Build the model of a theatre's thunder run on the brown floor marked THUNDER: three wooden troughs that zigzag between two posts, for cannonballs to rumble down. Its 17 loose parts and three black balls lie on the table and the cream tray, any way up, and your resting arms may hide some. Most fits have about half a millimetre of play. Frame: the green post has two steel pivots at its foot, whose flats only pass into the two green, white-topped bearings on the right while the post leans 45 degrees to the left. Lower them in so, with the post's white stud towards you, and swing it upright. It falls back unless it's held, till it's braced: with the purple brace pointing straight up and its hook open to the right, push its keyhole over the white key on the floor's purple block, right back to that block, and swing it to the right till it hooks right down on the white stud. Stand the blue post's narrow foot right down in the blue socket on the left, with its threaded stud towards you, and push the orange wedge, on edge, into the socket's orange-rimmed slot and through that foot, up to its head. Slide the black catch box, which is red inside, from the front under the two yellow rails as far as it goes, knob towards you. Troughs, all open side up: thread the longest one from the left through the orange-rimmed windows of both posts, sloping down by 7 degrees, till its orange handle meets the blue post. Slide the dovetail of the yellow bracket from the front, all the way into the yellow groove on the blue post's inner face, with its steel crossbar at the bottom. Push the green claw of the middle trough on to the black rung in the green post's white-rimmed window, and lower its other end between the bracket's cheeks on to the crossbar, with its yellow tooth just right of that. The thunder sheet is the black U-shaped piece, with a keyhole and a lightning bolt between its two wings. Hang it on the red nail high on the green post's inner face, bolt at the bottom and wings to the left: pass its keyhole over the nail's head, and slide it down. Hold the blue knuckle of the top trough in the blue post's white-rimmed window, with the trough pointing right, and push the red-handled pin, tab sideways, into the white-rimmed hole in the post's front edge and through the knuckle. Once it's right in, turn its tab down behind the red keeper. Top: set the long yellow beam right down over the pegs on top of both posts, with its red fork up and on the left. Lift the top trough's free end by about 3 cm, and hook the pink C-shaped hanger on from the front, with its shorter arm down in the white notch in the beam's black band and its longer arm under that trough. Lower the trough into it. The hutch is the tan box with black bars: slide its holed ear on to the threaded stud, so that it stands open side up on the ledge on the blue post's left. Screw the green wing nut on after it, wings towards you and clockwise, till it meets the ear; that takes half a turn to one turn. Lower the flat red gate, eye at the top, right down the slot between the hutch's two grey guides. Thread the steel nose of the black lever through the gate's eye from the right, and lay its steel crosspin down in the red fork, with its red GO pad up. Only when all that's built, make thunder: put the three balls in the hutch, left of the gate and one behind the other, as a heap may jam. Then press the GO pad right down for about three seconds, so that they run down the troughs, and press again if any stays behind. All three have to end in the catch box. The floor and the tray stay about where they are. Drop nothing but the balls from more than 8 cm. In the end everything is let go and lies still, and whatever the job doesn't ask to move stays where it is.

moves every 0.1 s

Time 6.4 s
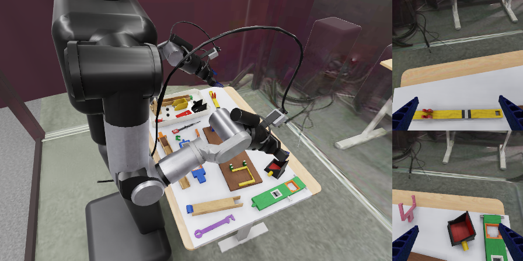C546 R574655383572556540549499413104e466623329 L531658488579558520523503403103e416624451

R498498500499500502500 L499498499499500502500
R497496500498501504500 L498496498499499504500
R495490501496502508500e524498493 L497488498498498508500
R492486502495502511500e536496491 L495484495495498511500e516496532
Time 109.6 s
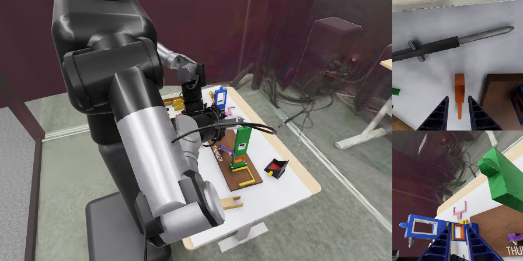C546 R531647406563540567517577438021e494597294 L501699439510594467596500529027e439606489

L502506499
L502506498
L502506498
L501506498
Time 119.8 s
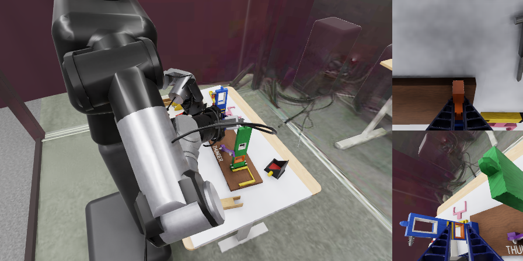C546 R531647406563540567517577438021e494597294 L513698443531595509471500596012e428622462

hold
L500499500501500499500
L500498500
L502498500
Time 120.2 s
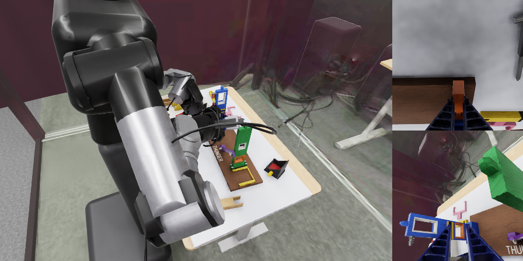C546 R531647406563540567517577438021e494597294 L513698443532594510471500596012e428622462

L503498501
L506499502
L508499502
L506499502
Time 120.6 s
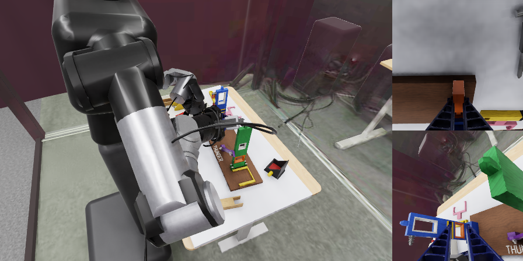C546 R531647406563540567517577438021e494597294 L514698443531594510471500596012e430622462

L505498501
L506498501
L506498502
L506498501
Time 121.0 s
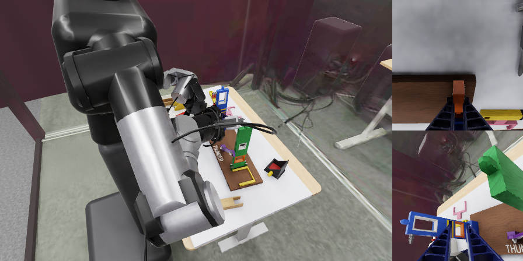C546 R531647406563540567517577438021e494597294 L515698444531595510471499596012e431622462

L505498501
L504498501
L503499500
L503499500
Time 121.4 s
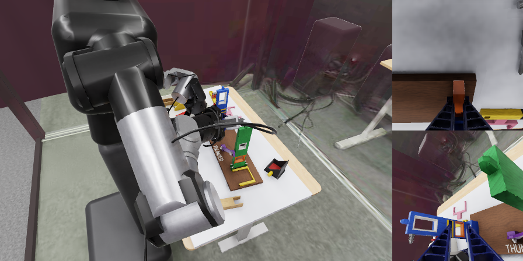C546 R531647406563540567517577438021e494597294 L516698444531594510471500596012e431622462

L502499500
L502499500
L502499500
L502499500
L500499499500500499505
L498499499
L495499498
L493499498
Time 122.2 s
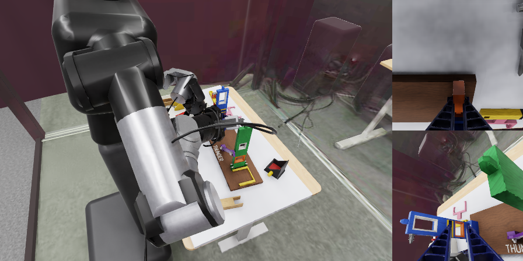C546 R531647406563540567517577438021e494597294 L515697444532594510471500596012e430622462

L492499497
L491500497
L491500497
L491500497
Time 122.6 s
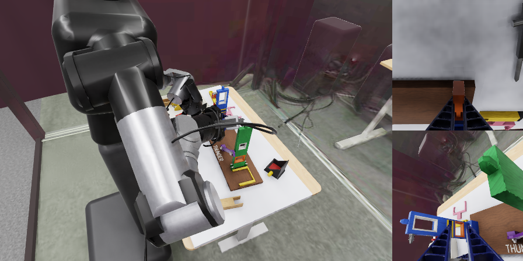C546 R531647406563540567517577438021e494597294 L512697443532594510471500596012e427622461

L491500497
L491500497
L491500497
L491500497
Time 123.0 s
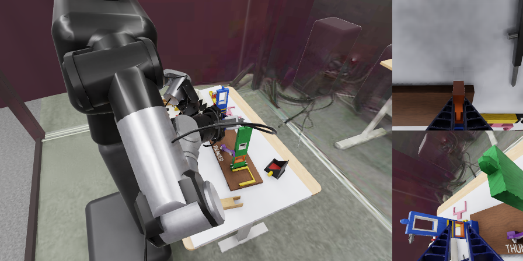C546 R531647406563540567517577438021e494597294 L509697442532594510471500596012e424622461

L490500497
L490500497
L491500497
L491500498
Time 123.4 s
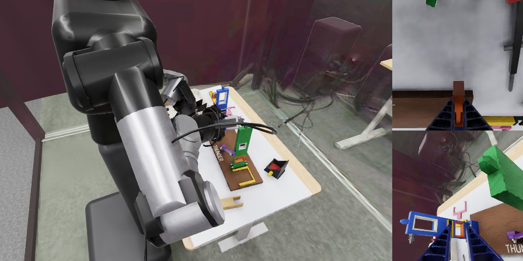C546 R531647406563540567517577438021e494597294 L505697441532594510471500596012e421622461

L491500498
L490500497
L490500497e490501493
L491500497e490501493
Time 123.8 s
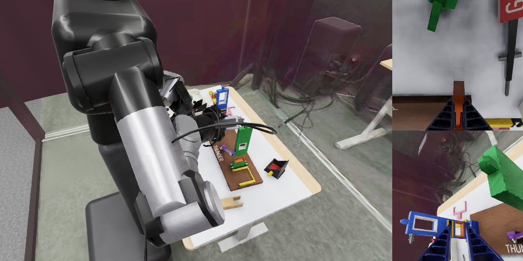C546 R531647406563540567517577438021e494597294 L502698440532594510472499596012e418622461

L492500497
L493499497
L495499497
L495499497
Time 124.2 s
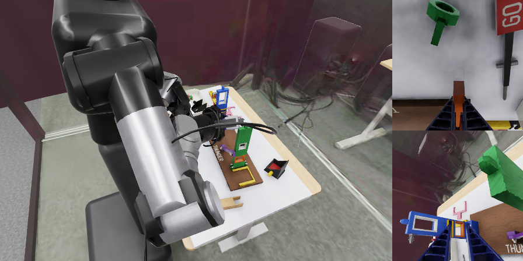C546 R531647406563540567517577438021e494597294 L500698440532594510471499596012e416622460

L494499497500500501500
L494500497
L495499497
L495499496
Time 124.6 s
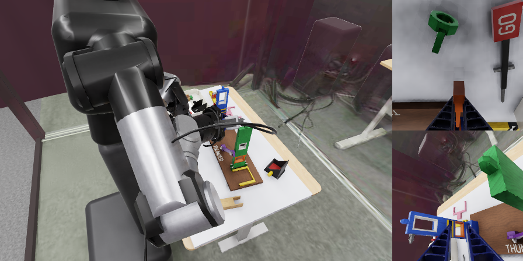C546 R531647406563540567517577438021e494597294 L498698440531595511471499596012e415622459

L497500497
L498500498e495500495
Le496500496
L500499498
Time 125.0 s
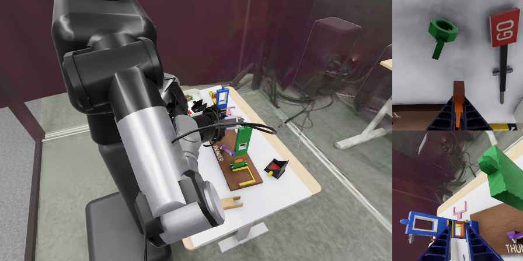C546 R531647406563540567517577438021e494597294 L497698439530595511471498596012e413622458

L501498498
L501498498
L501499499
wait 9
L502499500
L504499500500500499500
L505498501
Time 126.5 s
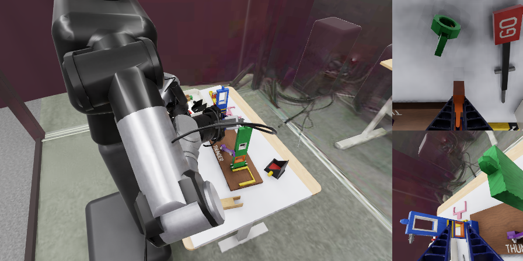C546 R531647406563540567517577438021e494597294 L497697439531594510471500596012e413622458

L506499501500500498500
L504499501
L501500501
hold
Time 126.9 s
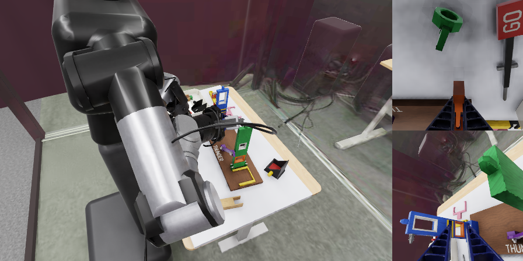C546 R531647406563540567517577438021e494597294 L499697439533594510471500596012e414622459

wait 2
L501500501
L502501502
L504501502
L505500502
L506500501
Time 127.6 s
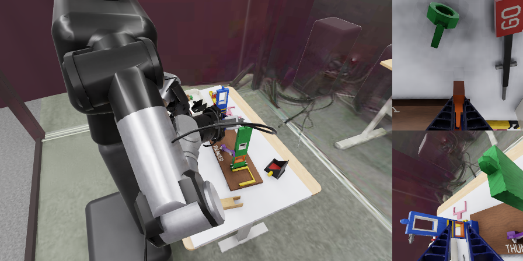C546 R531647406563540567517577438021e494597294 L499698440533594510471500596012e414622459

L507500501
L508499501
L509499502
L507499502
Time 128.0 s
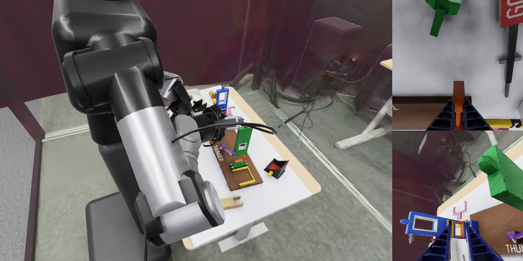C546 R531647406563540567517577438021e494597294 L502697440533594510471500596012e416622459

L506499502
L507500502
L506500502
L506500502
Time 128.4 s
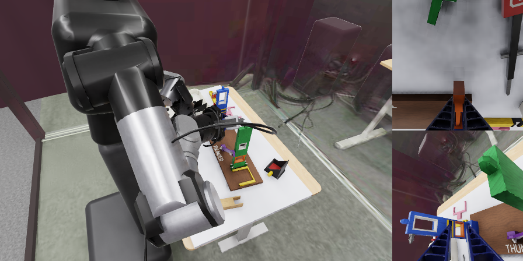C546 R531647406563540567517577438021e494597294 L504698441533594510471500596012e418623459

L508499502
L507499502
L507499502
L507500502
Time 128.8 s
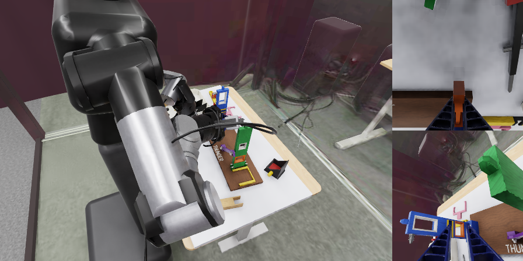C546 R531647406563540567517577438021e494597294 L506697441533594510471500596012e420623459

L506500502
L506500502
L508500502
L507499502
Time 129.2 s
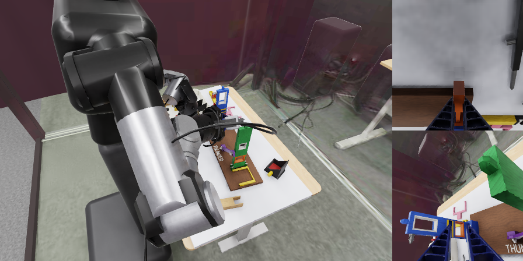C546 R531647406563540567517577438021e494597294 L508698442533594510471500596012e422623459

L507499502e508499505
L507499502e509499506
L506500502
L505500502
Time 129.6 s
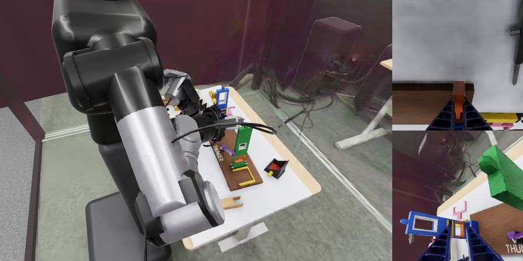C546 R531647406563540567517577438021e494597294 L510697443533594510471500596012e425623461

L506500502
L506500502
L507500502
L508499502
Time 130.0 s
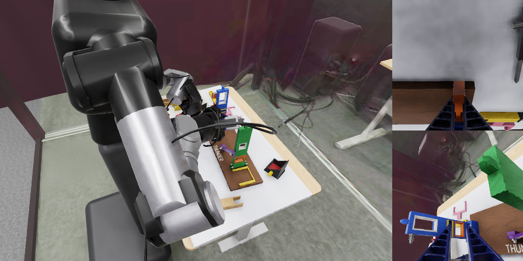C546 R531647406563540567517577438021e494597294 L512698443533594510471500596012e426623461

L506499502
L506499502
L507500502
L507500502
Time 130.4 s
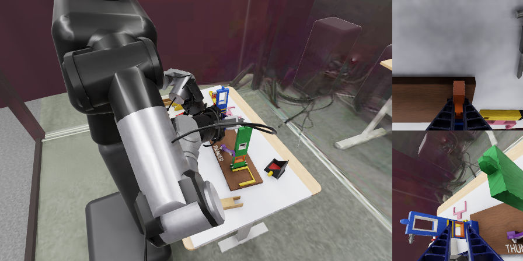C546 R531647406563540567517577438021e494597294 L514698444533594510471500596012e428623461

L506500502
L507500502
L500500500
L500500500
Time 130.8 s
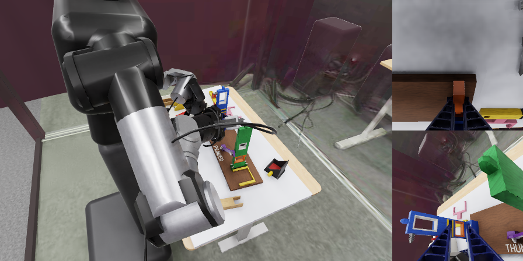C546 R531647406563540567517577438021e494597294 L515698444533594510471500596012e429623461

hold
hold
hold
L501500500500500500508
hold
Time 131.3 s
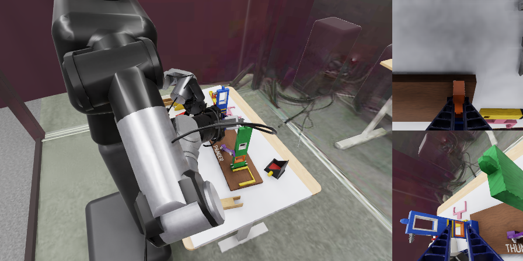C546 R531647406563540567517577438021e494597294 L515698444533594510471500596012e429623461

L500499500
hold
L501498500
L502498500e504498506
L503499501e505498506
L504499501
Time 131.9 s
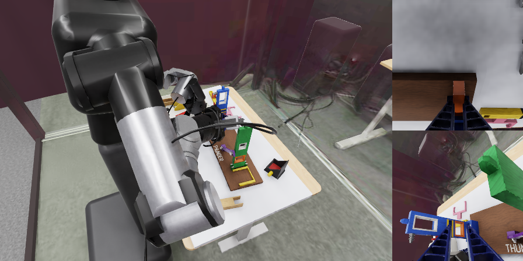C546 R531647406563540567517577438021e494597294 L516697444533594510471500596012e430622462

L504499501
L504499501
L504499501
L504499501
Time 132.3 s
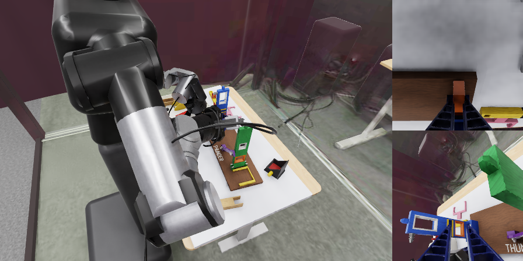C546 R531647406563540567517577438021e494597294 L517697444532594510471500596012e431622462

L503499501
L503499500
L502499500
L502499500
L502499500
L502499500
L502499500
L502499500
L502499500500500500514
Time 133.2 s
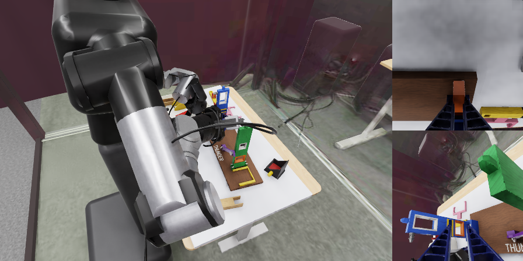C546 R531647406563540567517577438021e494597294 L517698445532594510471500596014e432622462

L502499500500500500508
hold
hold
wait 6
R503495501 L499496500
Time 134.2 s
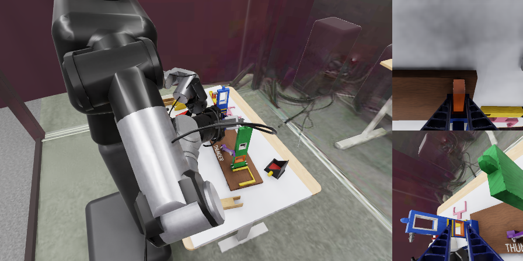C546 R531647406563540567517576438021e494597294 L518697444532594510471500596021e432622462

R507489502501501501500 L498493499
R516478504502502502500 L496489500
R521472505502502504500 L492486501
R518475505502501502500 L494488500
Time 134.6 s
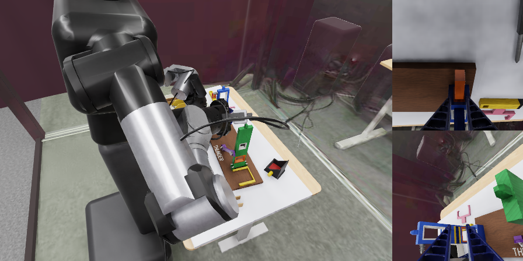C546 R537640407563542566512578439021e500593295 L516692444533594510471500596021e431622463

R522475505504503505500 L492485502501503500500
R529474503506506511500 L489479505502506501500
R534474502507508512500 L488476509504511501500
R530482500507508513500 L490476511506515501500
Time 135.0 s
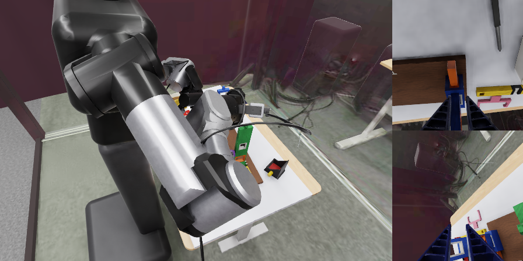C546 R547632408561547564493583445021e508586295 L513684446532594510483496598021e429620469

R527491498507508514500e507490499 L490478515507516501500
R526496496507509514500e503494499 L491478514507517501500
R523502495507510514500 L490481516507517502500
R522504494507510514500 L490482517507517502500
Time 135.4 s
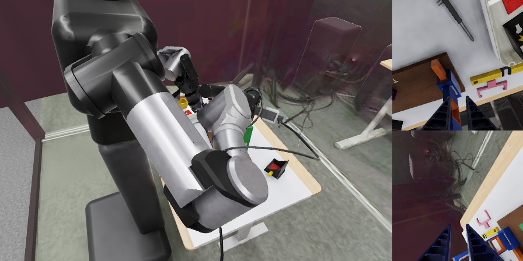C546 R556632406558554561468584457021e510583295 L508675452533594511508486599021e427615479

R521506494507510514500 L490483519507517501500
R521507493506511513500 L491483519507517501500
R519509492506511513500 L491485519507517502500
R517510493506511514500 L491486519507517502500
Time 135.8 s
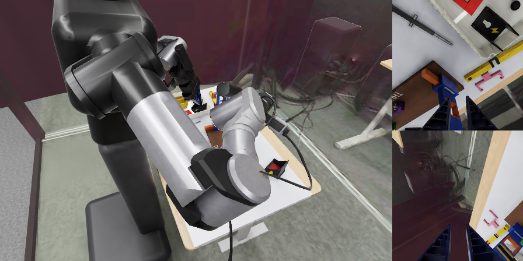C546 R563635403555560558445579471021e511582295 L504669459532594512533477592021e425607490

R517512492506512514500 L491488519507516501500
R517512493506512513500 L490490519507516501500
R516514492506512513500 L489491519507517502500
R516514492506512513500 L488492519507517502500
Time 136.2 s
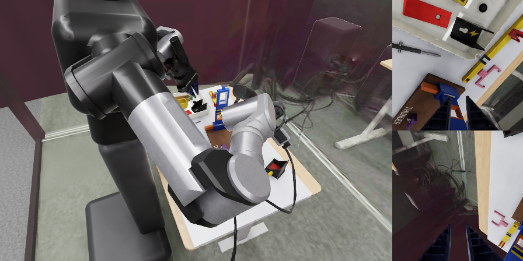C546 R569641400552566554427567489021e511583297 L500665467534593513555470578021e422597498

R515515492505512513500 L488494518507517502500
R515516492505513513500 L486495518507516503500
R514517491505513513500 L485496517507516503500
R514518490505513513500 L485497516507517503500
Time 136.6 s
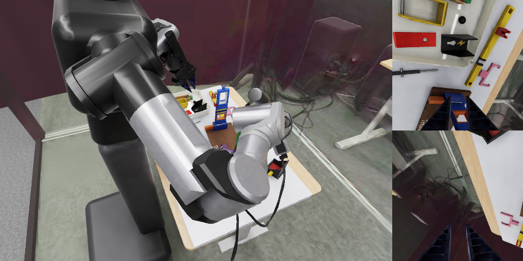C546 R574648396548572550415552507021e512586299 L496663474534593514573464558021e418587505

R514519491505514512500e497514507 L483499515507517503500
R513519491505514512500e496516509 L483500514507516503500
R511522489504515513500 L481501513507516503500
R513522488504515513500 L481502512507517503500
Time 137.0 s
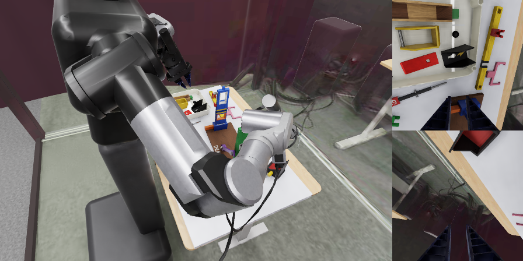C546 R579657393544577546411535528021e511591302 L490662480535593515586462534021e414576509

R511523489504514512500 L480503511507517504500
R513522488504515511500 L480503510507516504500
R511524488504515511500 L481503508506515503500
R510525488503515511500 L481503506506514503500
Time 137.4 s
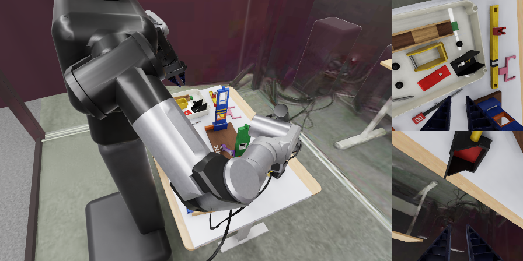C546 R583667388540582541414518548021e511595306 L483663484535592516593463510021e411568510

R509527487503516511500 L485503504504510502500
R508525488503515510500 L490502502502505502500
R505518491502510507500 L494502502501502501500
R504514493501506505500e496509508 L496501501
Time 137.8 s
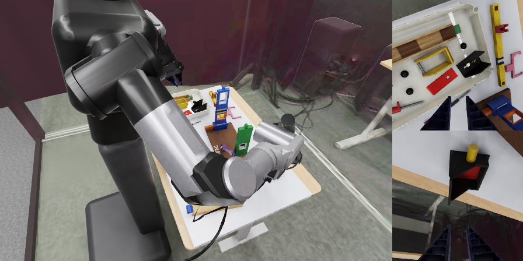C546 R585675384537585537422506563021e510598310 L480663484535592517593465502021e410565510

R503513493501506504500e496509507 L497501501
R501514492501506504500 L498501500
R500512493501505503500 L498501500
R501509496501504502500 L498501500
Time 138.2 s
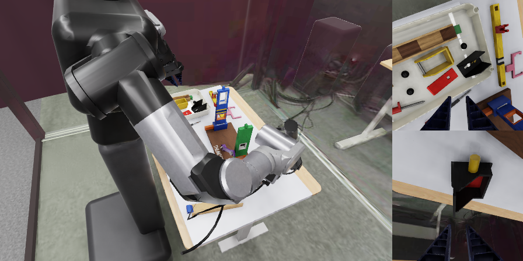C546 R586680381536586536427502568021e509600312 L480663484535592517593465502021e410565510

R500506497 L498501500
R500505497500502501500 L498501500
R500506497 L498501500
R500507497500502502500
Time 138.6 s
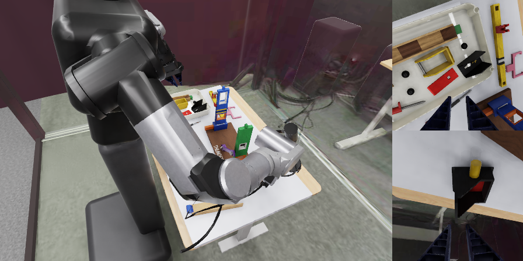C546 R586682380535587535429501570021e509601313 L480663484535592517594465502021e410565510

R499507496
R500505498500501501500
R500503499
R499501500
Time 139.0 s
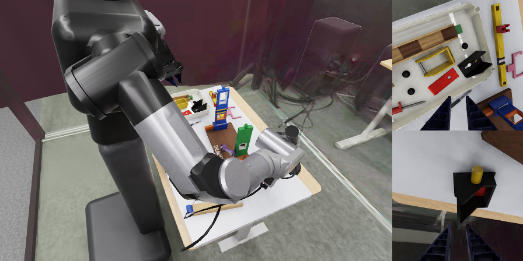C546 R586684379535587535430500571021e509602313 L480663484534592517594465502021e410565510

hold
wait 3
R503507503
R505513505
R505513506
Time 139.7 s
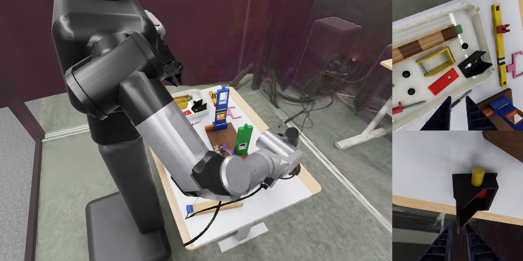C546 R587687381535587535429500571021e510603316 L480663484534592517594465502021e410565510

R504510504
R504508504
R503507504
R503506503
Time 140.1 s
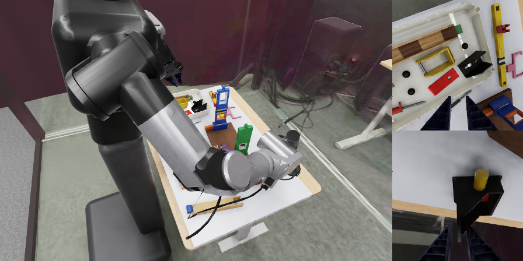C546 R588690382535587535430500571021e511603320 L480663484534592517594465502021e410565510

R502506503
R502506504
R502506504
R502503502
